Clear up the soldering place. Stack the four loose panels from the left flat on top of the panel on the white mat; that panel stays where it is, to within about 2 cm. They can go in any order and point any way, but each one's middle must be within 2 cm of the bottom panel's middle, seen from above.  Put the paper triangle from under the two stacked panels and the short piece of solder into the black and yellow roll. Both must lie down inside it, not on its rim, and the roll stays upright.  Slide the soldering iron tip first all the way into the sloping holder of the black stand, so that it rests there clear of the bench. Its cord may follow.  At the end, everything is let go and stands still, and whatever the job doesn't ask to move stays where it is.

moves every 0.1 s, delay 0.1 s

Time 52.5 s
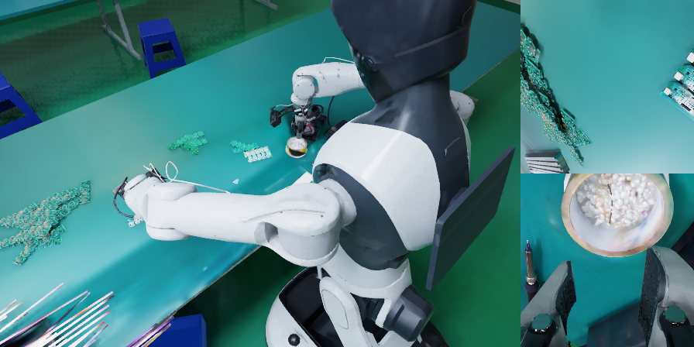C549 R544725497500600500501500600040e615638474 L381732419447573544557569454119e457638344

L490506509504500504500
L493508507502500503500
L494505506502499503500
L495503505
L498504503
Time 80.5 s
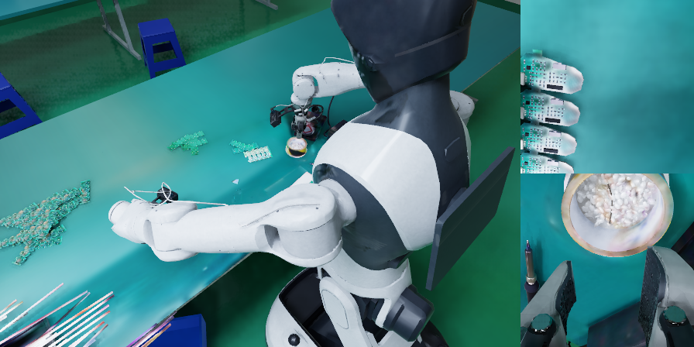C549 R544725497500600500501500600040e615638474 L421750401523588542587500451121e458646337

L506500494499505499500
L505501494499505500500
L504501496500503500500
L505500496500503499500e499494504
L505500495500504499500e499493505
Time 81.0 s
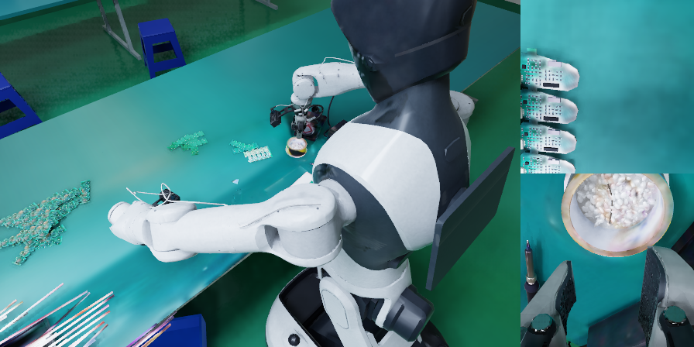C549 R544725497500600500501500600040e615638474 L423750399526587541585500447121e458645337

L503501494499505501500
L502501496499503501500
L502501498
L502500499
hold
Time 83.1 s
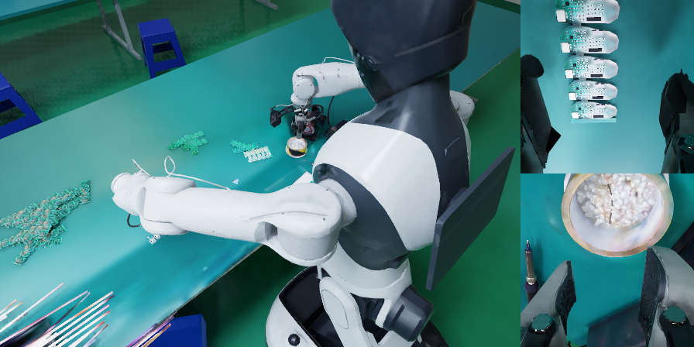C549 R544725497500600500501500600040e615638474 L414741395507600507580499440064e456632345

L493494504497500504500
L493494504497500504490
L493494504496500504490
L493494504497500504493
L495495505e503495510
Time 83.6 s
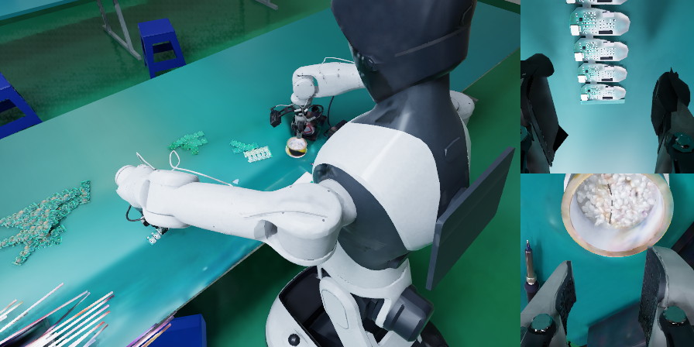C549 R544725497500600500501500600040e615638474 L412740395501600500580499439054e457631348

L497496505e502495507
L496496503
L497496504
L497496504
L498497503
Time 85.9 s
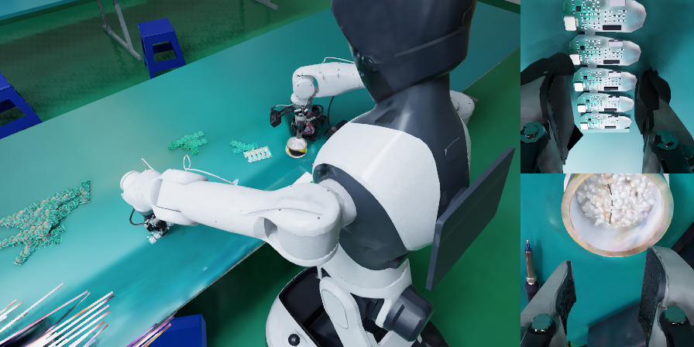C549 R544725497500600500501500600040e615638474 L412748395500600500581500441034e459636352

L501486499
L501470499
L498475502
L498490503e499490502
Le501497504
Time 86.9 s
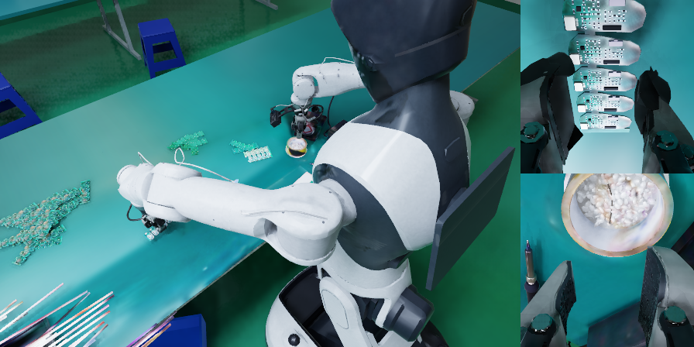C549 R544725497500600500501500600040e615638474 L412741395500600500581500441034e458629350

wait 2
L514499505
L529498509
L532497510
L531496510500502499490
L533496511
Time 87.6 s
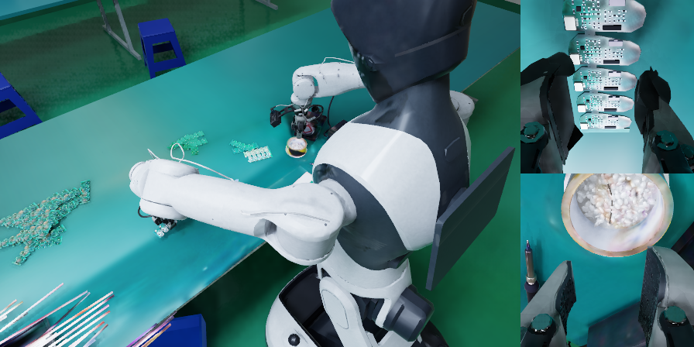C549 R544725497500600500501500600040e615638474 L423740398500600500581500441034e457625349

L537497513
L536497513
L536497512500502499490
L537497513
L537497513e500499500
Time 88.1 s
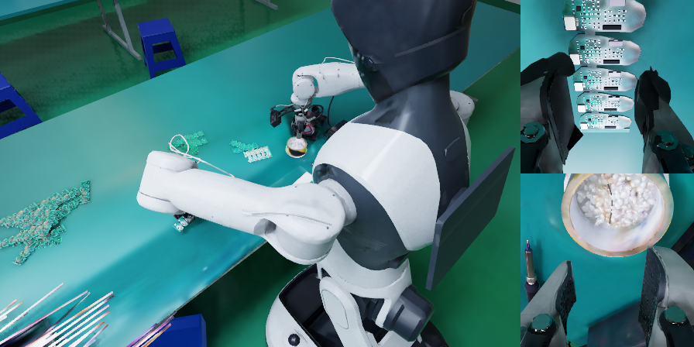C549 R544725497500600500501500600040e615638474 L440739404500600500580500440034e457620350

L537497513e500501500
L538498512501501499490
L537499511
L538498512500502499490
L537498513
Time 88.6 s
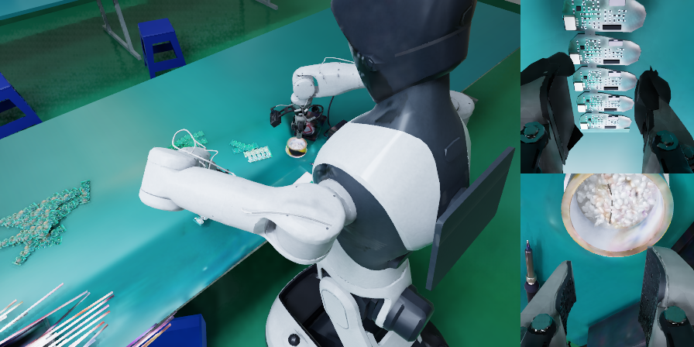C549 R544725497500600500501500600040e615638474 L460738410500600500579500439034e458620352

L536498512e503506508
L536498512500502500490e503508508
L538500512
L539500512
L538500511500502499490
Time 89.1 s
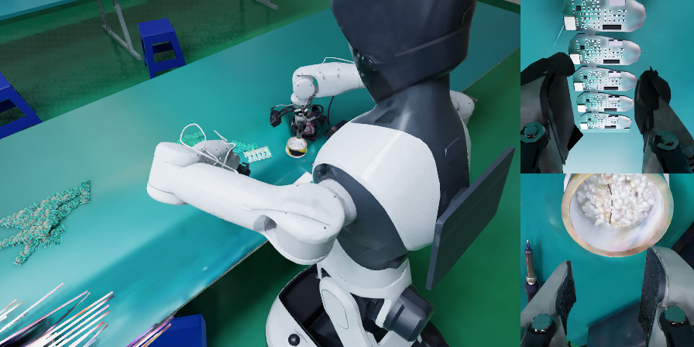C549 R544725497500600500501500600040e615638474 L475737416500600500579501438034e461622357

L538500511
L538501511
L538501511500502500490e508513513
L537501510e508515512
L539501511
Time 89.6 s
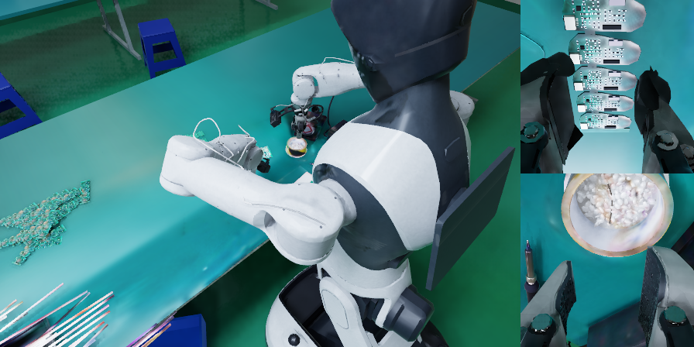C549 R544725497500600500501500600040e615638474 L493736421499600501577501437034e465625365

L539501511500502499490
L537502511
L536502511
L537502511
L537502511500502499490e516517515
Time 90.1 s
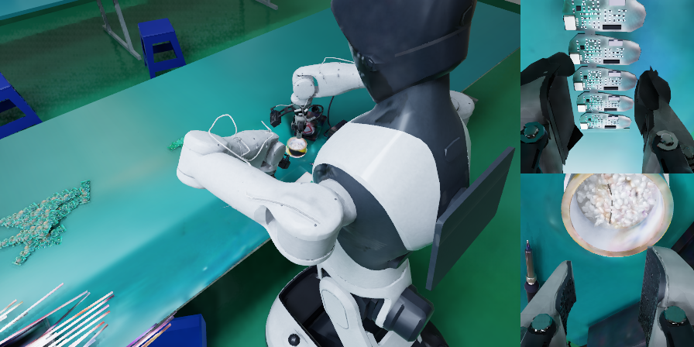C549 R544725497500600500501500600040e615638474 L511737427499600501576501435034e472629374

L536503511e517518514
L538503512
L538502511
L537502511499501499490
L536503511
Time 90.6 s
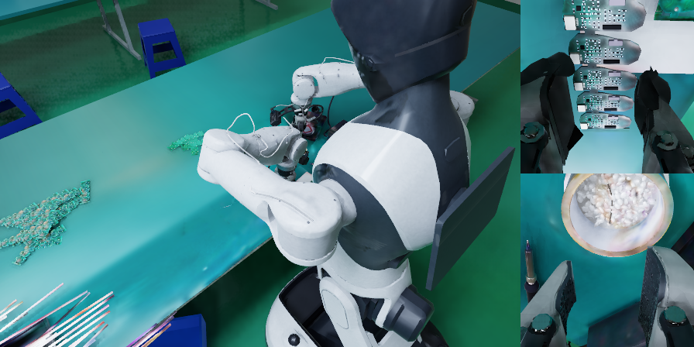C549 R544725497500600500501500600040e615638474 L530738433500600500575500434034e484636382

L536503512500501500490
L536504511e526518511
L537506511500501499490e527521509
L537508510
L524510506
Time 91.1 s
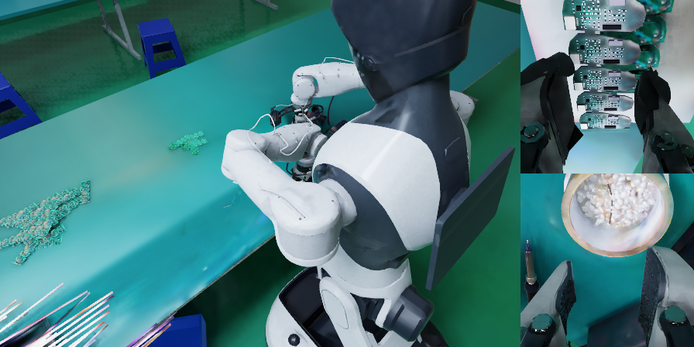C549 R544725497500600500501500600040e615638474 L546740438500600500574500433034e494642387

L510512502
L502511500
L502508499
L502504499500501500520
L501502499500501500520e500507498
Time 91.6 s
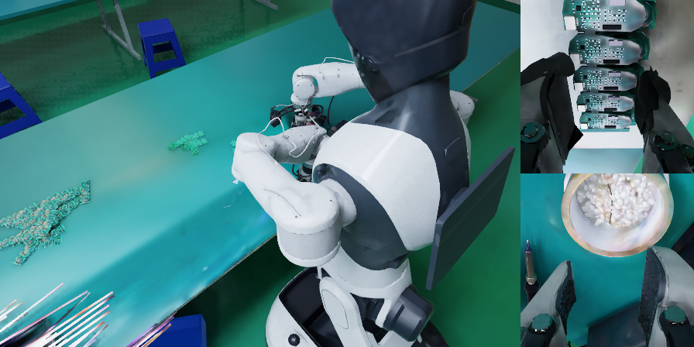C549 R544725497500600500501500600040e615638474 L548744439500600501574501433044e499645388

L501501499500501500515e500506498
L502501499
hold
hold
hold
L501489500
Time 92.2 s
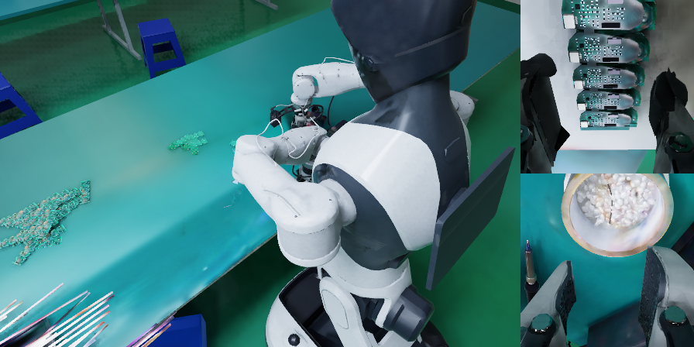C549 R544725497500600500501500600040e615638474 L548744439500600500574500432052e498645388

L501478500
L499472501
L498471502
L499482502
L499493502
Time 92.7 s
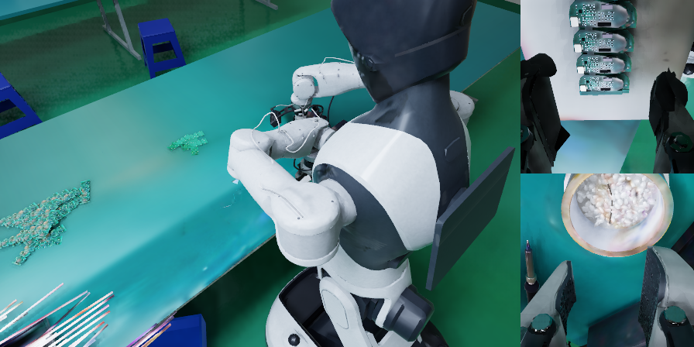C549 R544725497500600500501500600040e615639474 L549733439501600500573500432052e495641388

hold
hold
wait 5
R489502493501502502500 L491498493
R479503487501505503500 L482496487501499499500
R472505479501505504500 L474495482
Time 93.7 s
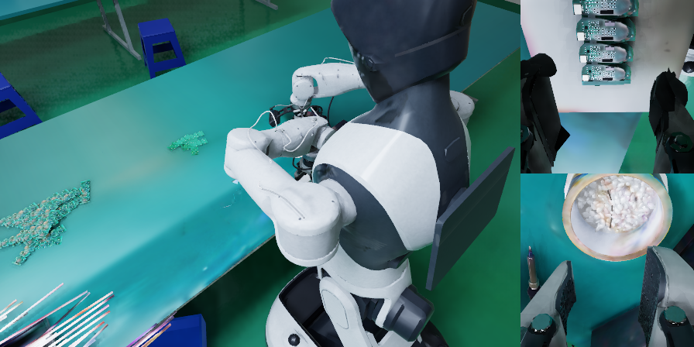C549 R538725494497600502506498600040e612639474 L544732435501600501574500433052e489639385

R470505479501506505500 L472494479501498499500
R470505478501506505500 L471494479
R470505479501506505500 L471494479502499499500
R470506478501506505500 L472494479
R470506479501506504500 L472494478501499499500
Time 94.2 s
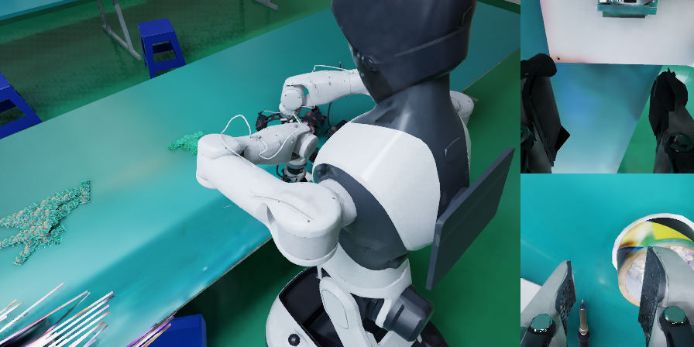C549 R525727486489599505518497598040e606642473 L530729426502600503576500435052e475635375

R470506478501506504500 L472494479502499499500
R469507479501506505500 L471494478502499499500
R470507479501506505500 L472495478501499498500
R471507480501507505500 L472494479501499498500
R470507479501506505500 L471494479501498499500
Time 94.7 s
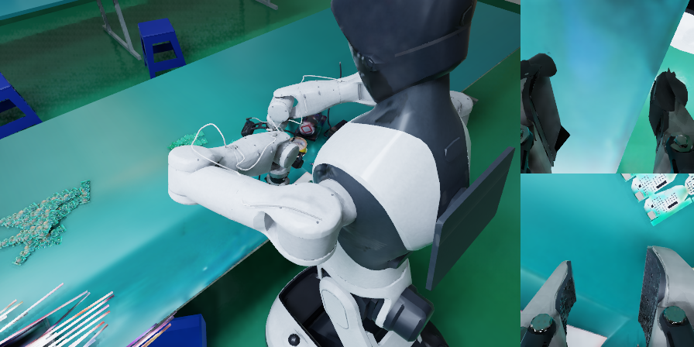C549 R508731475481598510531497595040e595647468 L514726414505600506578500437052e462631358

R471508480501506504500 L471494479e482499462
R471508479501506504500 L472494478502499499500e484500459
R470508479501507505500 L474495478502498498500
R471508479500507505500 L473495478
R471509479500506504500 L471494479501499499500
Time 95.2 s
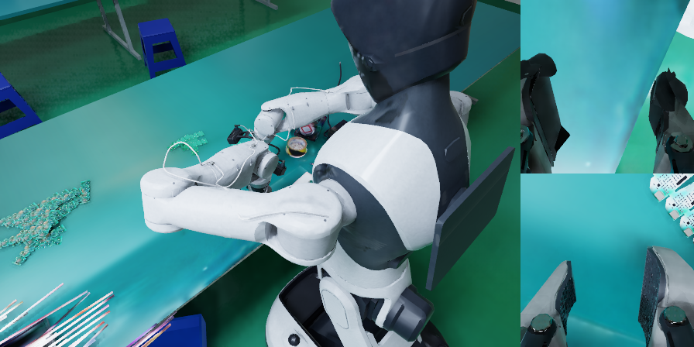C549 R494734467475596514542498591040e585652462 L501724404506600508579500438052e455628341

R471509480501506504500 L471494479502498499500
R471509479501507504500 L472494479e496498457
R473509480501507504500e480517476 L472494478501498498500e499500457
R474509480501506504500e481516474 L473494478501498498500
R475510479500506504500 L472495479502498499500
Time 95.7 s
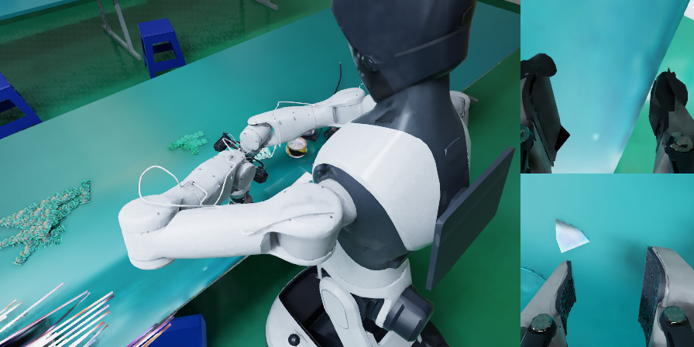C549 R479738457469593520554499584040e575658452 L485720392508599511581500441052e454625319

R485506488500503502500 L472494480
R496502495 L471494478501498499500
R500501501 L472494480501498499500
L482497488
L484497490501498499500e506502482
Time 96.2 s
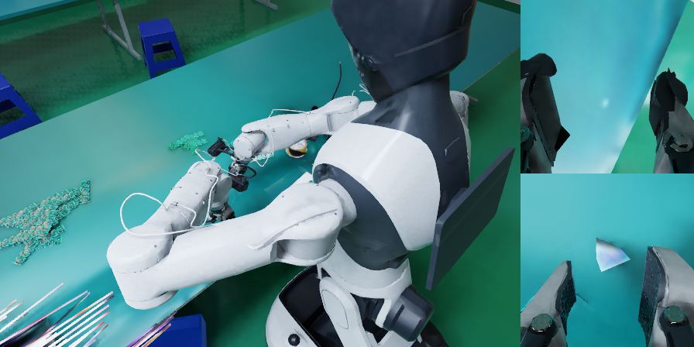C549 R476739455469593521555500583040e572660448 L473717384509599512582500442052e456623304

L485497489e507502481
L483498488
L488498491
L489498493501499499500
L491498495
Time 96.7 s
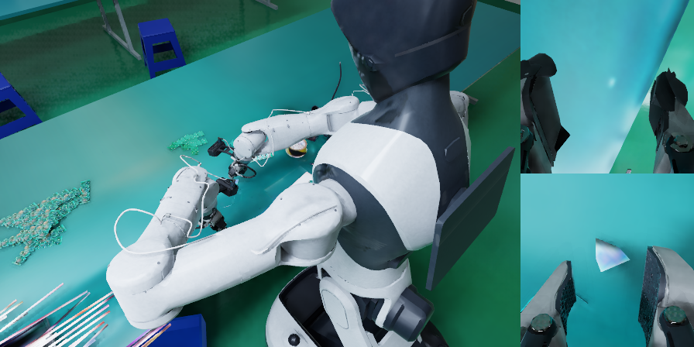C549 R476739455469593521555500584040e572660448 L467716379510599513582499443052e458623298

L492498496
L494498497
L496499499
L496499499
L495499498
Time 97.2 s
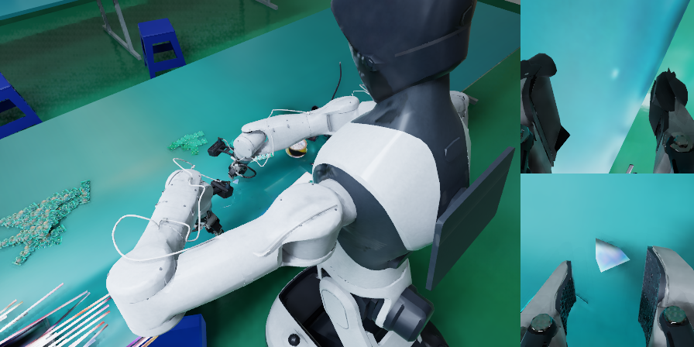C549 R476739455469593521555500584040e572660448 L464716377510599514583499444053e459623296

L494499497
L495499498
L497499500
L498499501
hold
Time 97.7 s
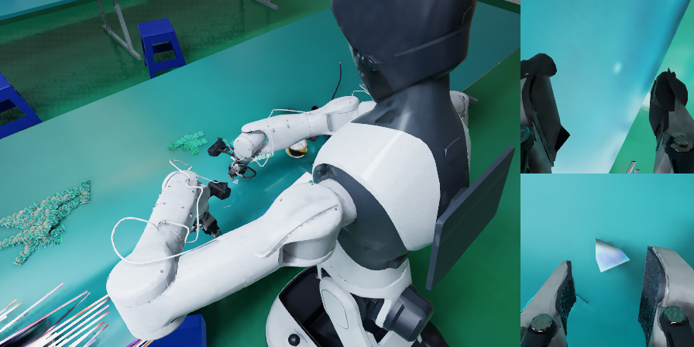C549 R476739455469593521555500584040e571660447 L463716376510599514583499444053e460622295

hold
R500507501
R500513502500501500500
R501515502
R501511501
R501509501500501500500
R500508501
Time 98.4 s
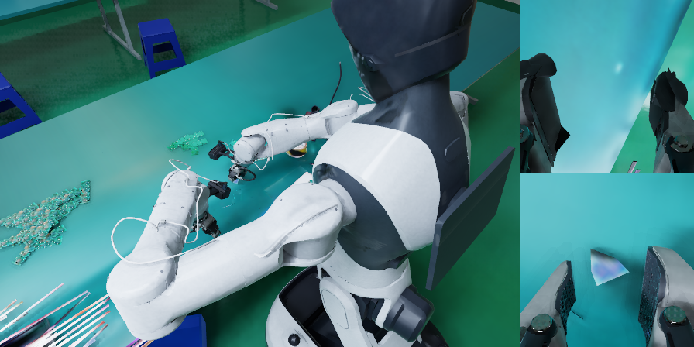C549 R476745456469592521556500583040e571662445 L462716376510599514583499444053e460622295

R500507501
R500506501
R501506501
R501505500
R500503500
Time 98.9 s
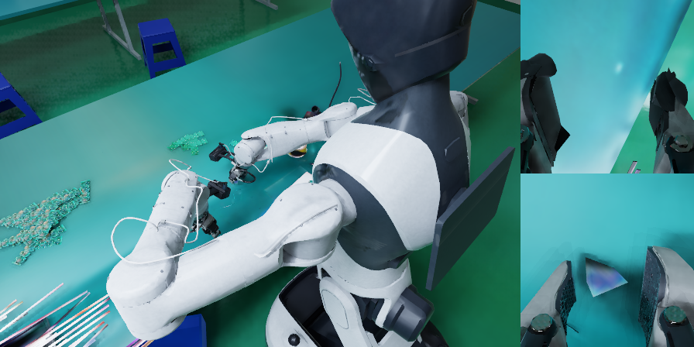C549 R476748456469593521556500583040e570663443 L462716376510599514583499444053e460622295

hold
hold
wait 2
R501502500
R501503500
R501503500500501500474
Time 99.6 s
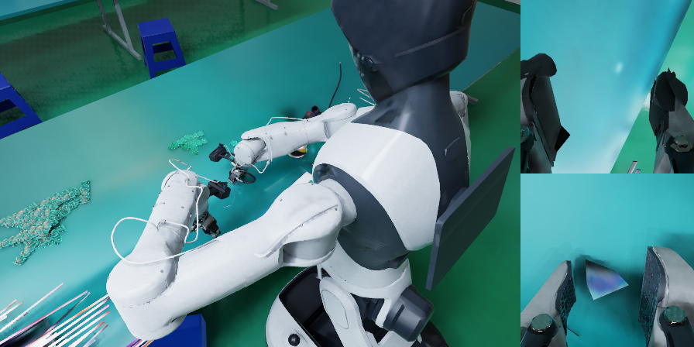C549 R476748456468592522556500583036e570663443 L462716376510599514583499444053e460622295

R501502500500501500474
R502502500499501499483
R502502499499500499491
R502502499500500500491
R502502499500500500491
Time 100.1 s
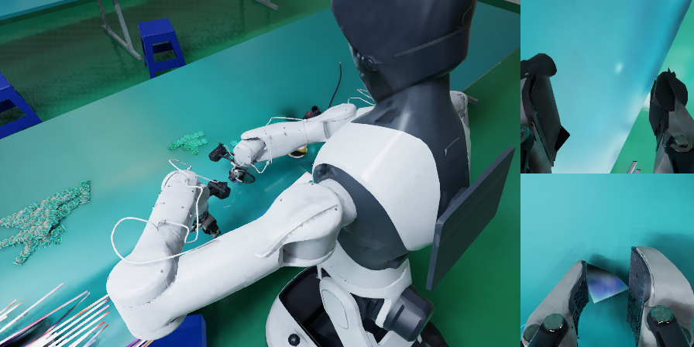C549 R475748456468592522557500582024e570663443 L462716376510599514583499444053e460622295

R502487499
R502472499
R498475502
R497488503
R499498502
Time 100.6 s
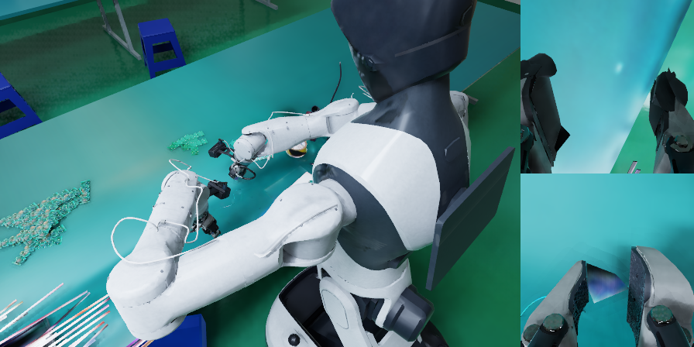C549 R476741455468592521557500582024e572661447 L462716376510599514583499444053e460622295

R499498502
R499498502
R499498501
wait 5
R510496507499498498490
R519493513499495496490
R526490520499494496490
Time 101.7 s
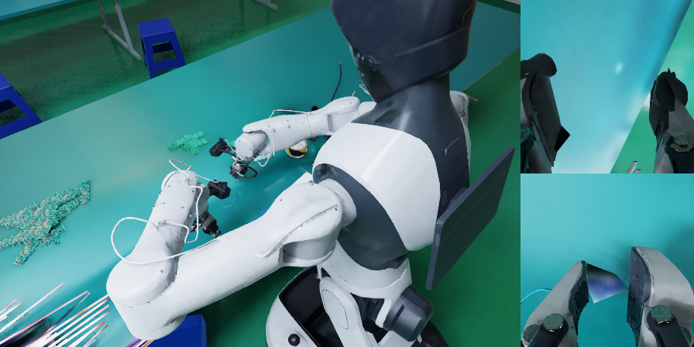C549 R481739459471594519553499585024e576659451 L462716376510599514583499444053e460622295

R528489520499493496490
R528490520499494496490
R528490519499494496490
R529491519499493496490
R528491520499493496490
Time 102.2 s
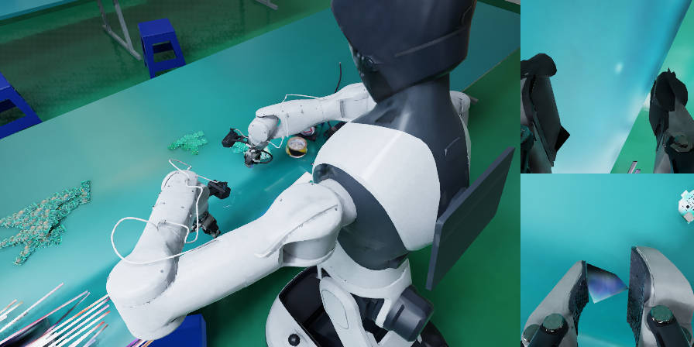C549 R494735468475596514544498590024e586655461 L462716376510599514583499444053e460622295

R529492520499493496490e523497513
R530492520499493496490e524497512
R529495518499494496490
R529496519499493495490
R530495520498492495490
